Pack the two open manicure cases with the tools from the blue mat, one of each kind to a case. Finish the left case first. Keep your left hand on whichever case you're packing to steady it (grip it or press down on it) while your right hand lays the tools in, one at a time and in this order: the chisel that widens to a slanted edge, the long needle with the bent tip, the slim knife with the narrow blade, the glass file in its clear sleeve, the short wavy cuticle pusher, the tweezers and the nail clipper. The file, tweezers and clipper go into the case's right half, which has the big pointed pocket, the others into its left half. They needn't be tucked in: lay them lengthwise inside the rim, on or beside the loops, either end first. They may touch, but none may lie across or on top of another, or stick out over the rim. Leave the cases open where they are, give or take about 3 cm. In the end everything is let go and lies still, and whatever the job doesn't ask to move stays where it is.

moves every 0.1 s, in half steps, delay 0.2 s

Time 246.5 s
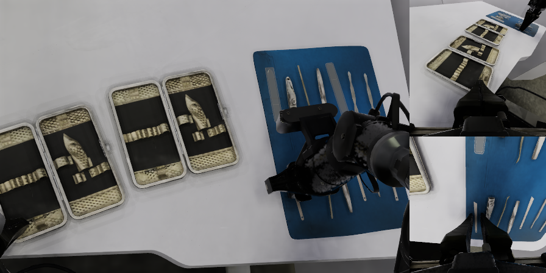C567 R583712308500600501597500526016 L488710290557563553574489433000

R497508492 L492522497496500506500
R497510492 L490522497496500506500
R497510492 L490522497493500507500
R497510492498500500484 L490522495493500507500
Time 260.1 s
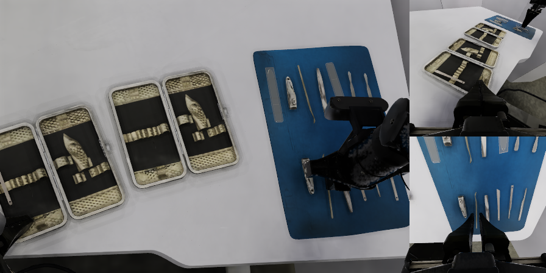C567 R596709311500600501600500509011 L489710291559560554573488432000

R499516492 L490518495493498507500
R497508492 L490518495493498507500
R497508492 L490518495493498507500
R497508492 L490518495493498507500
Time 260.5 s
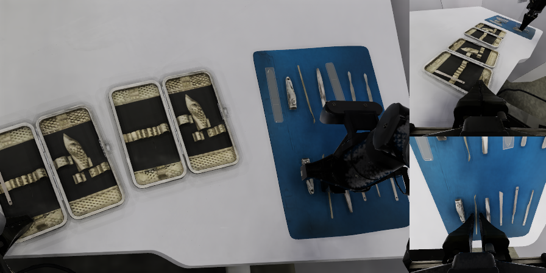C567 R596712311500600501600500509011 L489710291559560554573488432000

R497508492 L490518495493498507500
R499508492 L490518495493498507500
R497508492 L490518495493498507500
R497508492500500500489 L490518495493498507500
R497508492500500500489 L490518495493498507500
R499508492 L490518495493498507500
R499508492 L490518495493498507500
R499494492 L490518495493498507500
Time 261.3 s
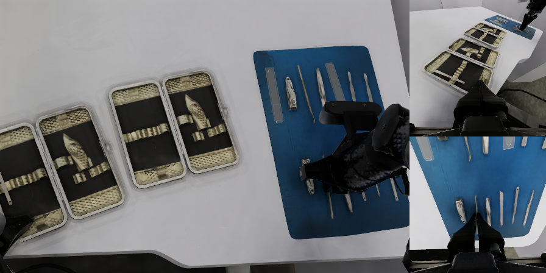C567 R596712311500600501600500509002 L489710291559560554573488432000

R499482492 L490518495493498507500
R493468491 L490518495493498507500
R485454493 L490518495493498507500
R458450493498496502498 L490518495493498507500
R438452495 L490518495493498507500
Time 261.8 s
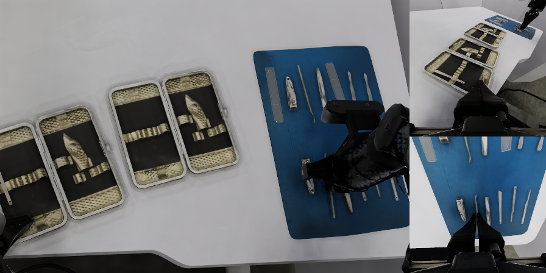C567 R596710311500600502600500509002 L489710291559560554573488432000

R420464495498494502498 L490518495493498507500
R412478495498494502498 L490518495493498507500
R410488492498494500498 L490518495493498507500
R409492486498494500498 L490518495493498507500
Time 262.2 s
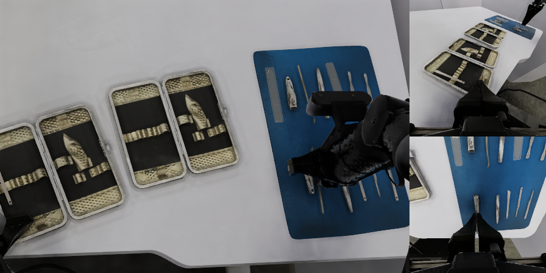C567 R587704311500600502599500513002 L489710291559560554573488432000

R409494484 L490518495493498507500
R411496485498496500498 L490518495493498507500
R413496485496496500498 L490518495493498507500
R413496485496494500498 L490518495493500507500
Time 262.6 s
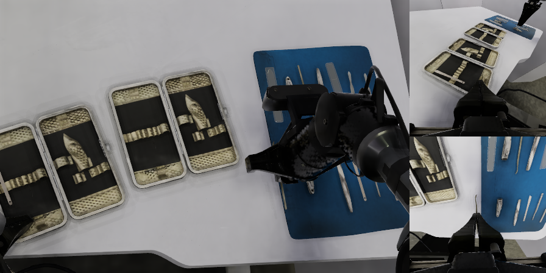C567 R572703311500600502599500517002 L489710291559560554573488432000

R415496487496494500498 L490518495493498507500
R412496491498494500498 L491518493493500507500
R412496493498494500498 L491518493493498507500
R412496493498494500498 L491518493493500507500
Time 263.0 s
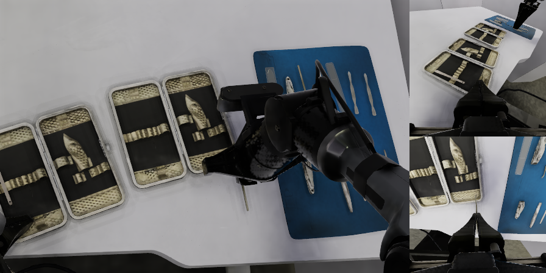C567 R557703310499600501598500521002 L489710291559560554573488432000

R412496493498494500498 L490518495493498507500
R412496491498494500498 L490518495493498507500
R414496491 L491518493493498507500
R414494491498496498498 L491518493493500507500
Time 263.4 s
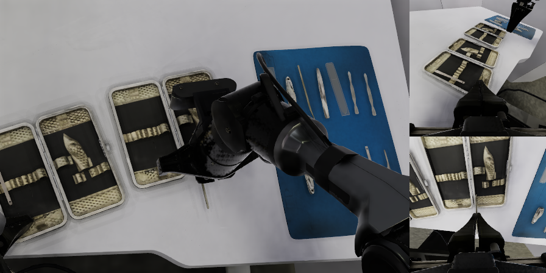C567 R543703309499600502597501526002 L489710291559560554573488432000

R412494491498494498498 L490518495493498507500
R415494489498494498498 L490518495493498507500
R415494489498494498498 L490518495493498507500
R415494489498494498498 L490518495493498507500
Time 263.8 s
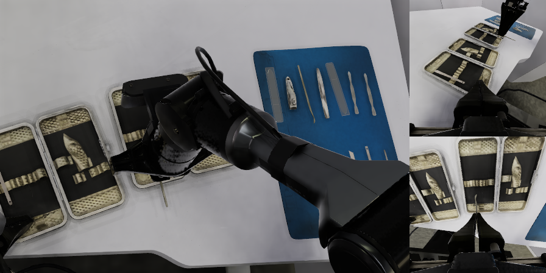C567 R528703309499600501596501529002 L489710291559560554573488432000

R416494491498494498498 L490518495493500507500
R416494491498492498498 L490518495493500507500
R417494489498492498498 L491518493493500507500
R417494489498494498498 L491518493493498507500
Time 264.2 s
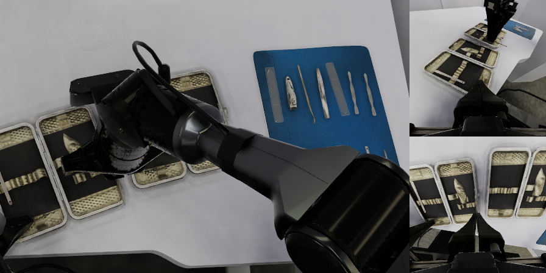C567 R514703308499600501594501533002 L489710291559560554573488432000

R417496487498494498498 L491518493493498507500
R417496487498494498498 L490518495493498507500
R425498488496494498498 L490518495493498507500
R445496489 L490518495493498507500
